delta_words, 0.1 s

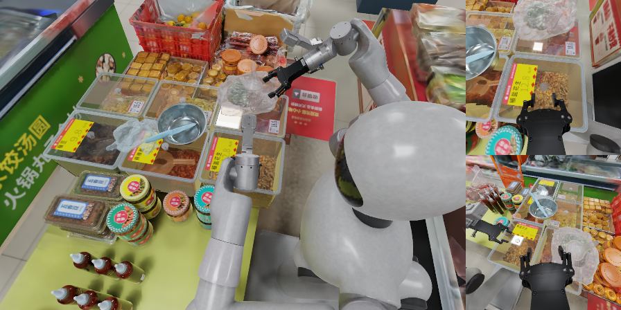R 131 592 667, -80 59 -12, -16 -1 99, 71. L 43 735 464, 2 77 64, 100 1 -4, 45. Camera 992, 1 84 55, 100 -1 0

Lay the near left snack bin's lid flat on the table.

L right 3 down 14 away 12 tipaway 0 open 1
